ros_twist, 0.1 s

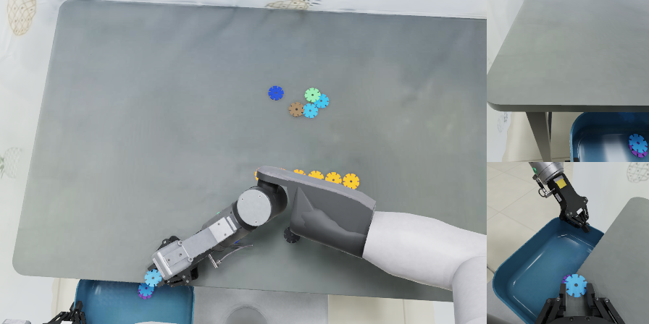R 142 166 13, -45 71 -54, 83 55 2, 26. L 71 340 -61, 74 -6 -67, -1 -100 7, 3. Camera 147 6 854, 25 2 -97, 4 -100 -1

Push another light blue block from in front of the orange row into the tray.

right_twist: {linear: {x: -0.061, y: 0.072, z: -0.004}, angular: {x: 0.03, y: -0.03, z: 0.23}}
right_gripper: {position: 0.026}
left_twist: {linear: {x: 0.000, y: 0.000, z: 0.000}, angular: {x: 0.00, y: 0.00, z: 0.00}}
left_gripper: {position: 0.000}
